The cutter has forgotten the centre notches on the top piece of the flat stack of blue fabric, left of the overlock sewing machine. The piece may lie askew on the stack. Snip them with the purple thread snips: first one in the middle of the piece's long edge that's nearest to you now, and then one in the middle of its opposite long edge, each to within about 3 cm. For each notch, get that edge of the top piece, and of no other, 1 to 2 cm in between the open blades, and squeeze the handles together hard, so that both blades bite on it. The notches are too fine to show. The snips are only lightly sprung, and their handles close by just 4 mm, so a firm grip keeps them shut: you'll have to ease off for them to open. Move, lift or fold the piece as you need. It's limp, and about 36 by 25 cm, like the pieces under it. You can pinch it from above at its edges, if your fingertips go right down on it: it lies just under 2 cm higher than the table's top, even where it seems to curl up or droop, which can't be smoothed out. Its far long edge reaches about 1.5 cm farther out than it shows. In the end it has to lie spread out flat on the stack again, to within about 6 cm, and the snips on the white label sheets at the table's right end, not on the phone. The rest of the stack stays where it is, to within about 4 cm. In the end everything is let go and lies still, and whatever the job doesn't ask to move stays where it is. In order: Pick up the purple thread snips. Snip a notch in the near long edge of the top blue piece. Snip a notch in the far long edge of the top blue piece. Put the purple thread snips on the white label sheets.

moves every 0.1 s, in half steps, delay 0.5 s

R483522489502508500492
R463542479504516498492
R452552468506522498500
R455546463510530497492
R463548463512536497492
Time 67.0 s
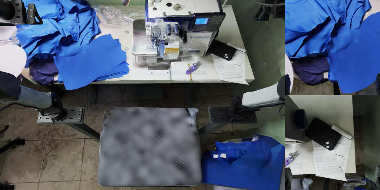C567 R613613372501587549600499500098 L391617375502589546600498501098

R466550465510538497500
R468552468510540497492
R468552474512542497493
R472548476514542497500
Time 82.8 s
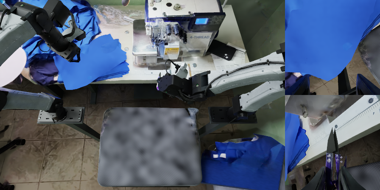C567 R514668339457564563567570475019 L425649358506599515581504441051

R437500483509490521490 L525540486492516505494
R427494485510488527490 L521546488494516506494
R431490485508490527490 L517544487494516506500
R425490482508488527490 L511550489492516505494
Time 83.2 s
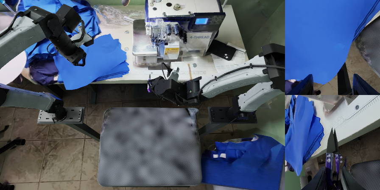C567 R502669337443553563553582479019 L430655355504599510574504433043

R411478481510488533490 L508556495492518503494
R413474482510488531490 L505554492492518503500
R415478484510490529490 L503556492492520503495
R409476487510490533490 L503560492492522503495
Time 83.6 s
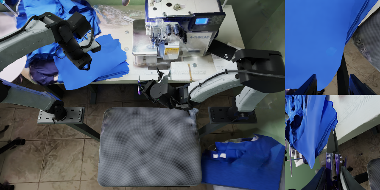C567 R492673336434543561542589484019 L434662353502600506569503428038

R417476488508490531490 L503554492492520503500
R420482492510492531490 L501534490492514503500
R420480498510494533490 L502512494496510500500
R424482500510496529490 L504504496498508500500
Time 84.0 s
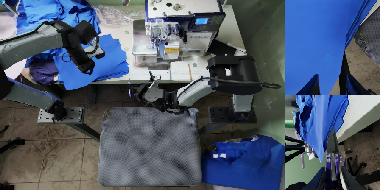C567 R482675335426531559529595487019 L434669353500600503565502424031

R448480500509498519490 L506504496498506498500
R456472503509500519490 L506504496
R456464505509500521490 L504504496
R457470507509500521490 L504504494
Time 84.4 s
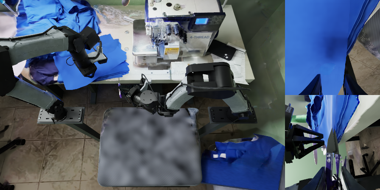C567 R469676334420515558512599490019 L434676353498600500560501420028

R464474505507500517490 L504502496
R467474506507500515490 L504502496
R469468506507500515490 L504500498
R471466508507500515490
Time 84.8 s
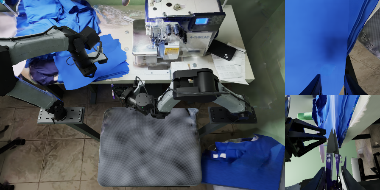C567 R462678334418506557502600493019 L434677353498600500559501419028

R471468508507500515490
R471470506505500512490
R478470504505500510490
R484466503505500508490
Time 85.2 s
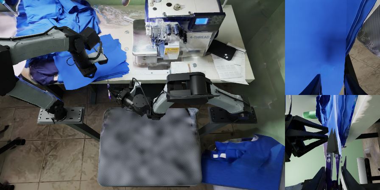C567 R457679335418499557495600494019 L434677352499600500558500418028

R488466503505500508490
R488464503505500508490
R488466503504500506490
R488466503504500506490
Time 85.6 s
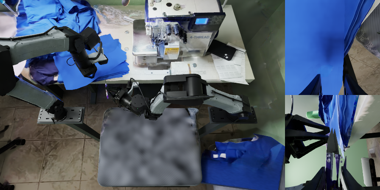C567 R454680335418496557491600495019 L435677352499600499558500418028

R490470501504500506490
R494476502
R496482502
R498486500
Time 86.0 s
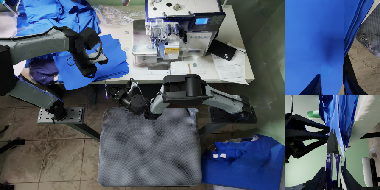C567 R454679336418495557490599496019 L435677352499600499558500418028

R498486500
R498486500
R498486500
R498488500
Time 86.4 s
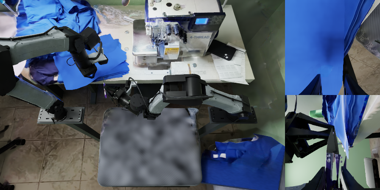C567 R453677336418493556489599497019 L435677352499600499558500418028

R498488500
R500488500
R500490500
R500490500
R500492500
R500492500
R500492500
R500494500
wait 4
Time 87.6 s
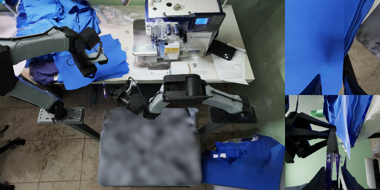C567 R453676336418492556488599497019 L435677352499600499558500418028

L506512498
L510520495
L507522492
L501524488
L501524492498496502500
L501522492
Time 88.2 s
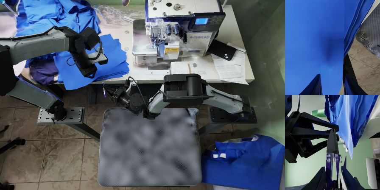C567 R453675336418492556488599497019 L435677352499600499558500418028

L497522492
L495520492
L495522492
L495522492
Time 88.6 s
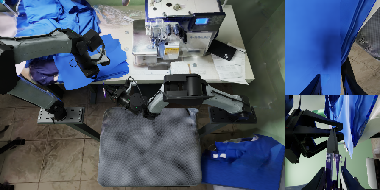C567 R453675336418491556488599497019 L437680352500600500557500418028

L494516494
L492510493
L494506494
L494506494
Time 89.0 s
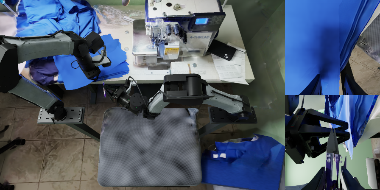C567 R453675336418491556488599497019 L438682352500600500558500418028

L494506494
L494506494
L494506494
L494504496
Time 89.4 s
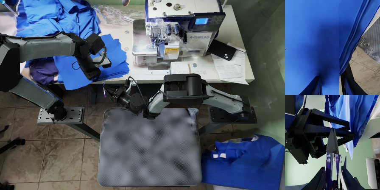C567 R453675336418491556488599497019 L437684352500600500558500418028

L494504496
L496504496
L496502498
L496502498
hold
L498500498500500502473
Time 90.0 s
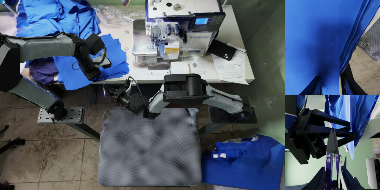C567 R453675336418491556488599497019 L437684352499600500558500419028

L498500500500500502473
L500500500500500500492
L500500502500500500493
L500500502500500500493
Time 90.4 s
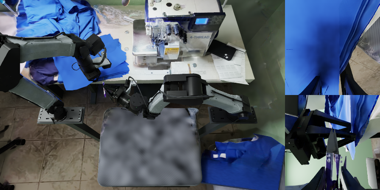C567 R453675336418491556488599497019 L437685351499600500558500419028

L500500502500500500493
hold
hold
hold
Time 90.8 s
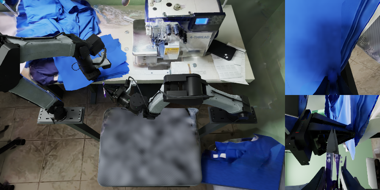C567 R453676336418492556488599497019 L437685351499600500558500419009

hold
R500500500500500500508 L500486500
L500474498
L502472502
L508466507
L513460513508500495493
L515456515508500495493
L520454522513500491493
R500500500500500500514 L524452524513500491493
L524452522513500491493
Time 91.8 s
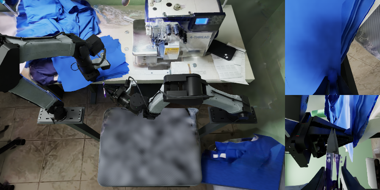C567 R453676336418492556488599497019 L435684349497600496558499419009

R500500500500500500496 L525452520513500491493
R500500500500500500489 L523458520515500489493
R500500500500500500494 L522462522515500489493
L522466522513500491493
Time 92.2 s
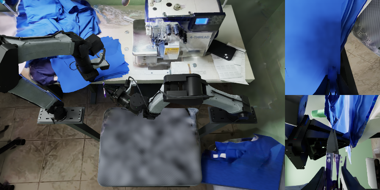C567 R453676336418492556488599497022 L434682348495600494558498419009

L520470522513500491493
L520470522513500491493
L521470520513502491493
L517474517511502493493
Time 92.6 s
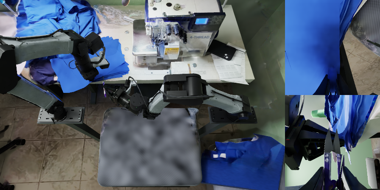C567 R453676336418492556488599497022 L435679348495600494559498419009

L509484511506500496493
L504494504
hold
hold
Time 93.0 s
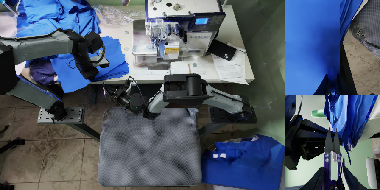C567 R453676336418492556488599497022 L436678349496600496559499419009

hold
hold
R500500502 L500494498
R500500506 L502488498
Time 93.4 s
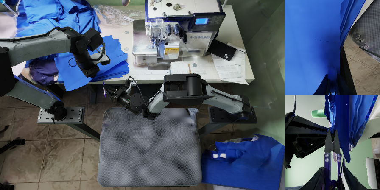C567 R453676336418492556488599497022 L438676350499600500559500419009

R497500508 L502486498
R497500512 L504484498
R495502512 L504484498
R495502508 L504490498
R496500504 L502496500
R494500500
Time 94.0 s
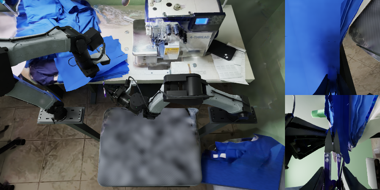C567 R453676337418492556488599497022 L438674350499600499559500419009

R494500500
R494502500
R494500500
R496500500
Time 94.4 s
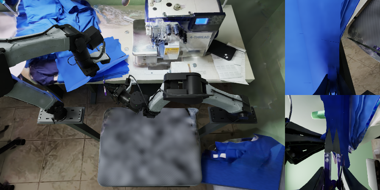C567 R453675338418492557488599497022 L438672350499600500559500419009

R496500500
R496500500
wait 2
R500506500
R500506500
R500506500
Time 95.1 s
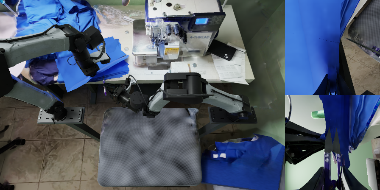C567 R452675338418491556488599497022 L438672350499600500559500419009

R500506500
R500506500
R500506500
R500506500
R500506500
R500506500
R500506500
R502506500
R502506500
R502506500
R502506500
R502504500
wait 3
R502496498490500497500
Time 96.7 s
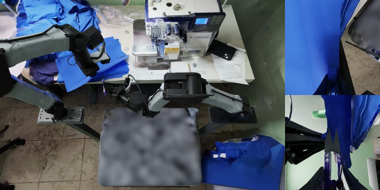C567 R452675338418491556487599497022 L438672350499600500559500419009

R502488496480498495500
R504472494470496498500
R505434492466496505500
R498404494465496515500
R498400498465496517500
R500422502475498514500
